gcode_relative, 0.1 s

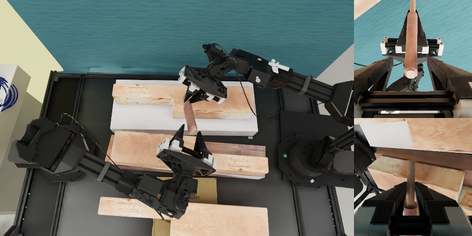R 140 1 237, -17 51 -84, -22 -85 -48, 11. L 9 -1 302, 94 -10 -31, 24 86 45, 48. Camera -182 29 915, 35 1 -94, 2 -100 0

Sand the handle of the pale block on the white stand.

T1 G91 G1 X0.0 Y0.0 Z0.0 A0.0 B0.0 C0.0 S0.0
T2 G91 G1 X0.7 Y0.1 Z0.3 A0.0 B0.0 C0.0 S48.3
